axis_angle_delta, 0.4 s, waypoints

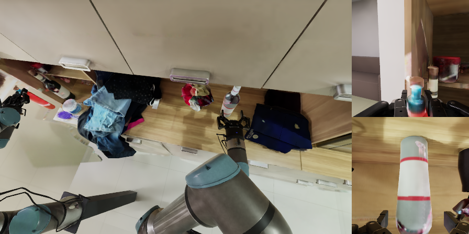R 665 -442 162, 97 13 -21, -14 99 0, 87. L 537 687 276, 93 34 -11, 35 -94 0, 30. Camera 306 -318 876, 35 19 -92, 22 -97 -12

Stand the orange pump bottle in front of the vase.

right gripper: 8.8
left position: 2.0 -13.7 6.4; rotation: -0.05 0.04 -1.00 5.7; gripper: 0.8
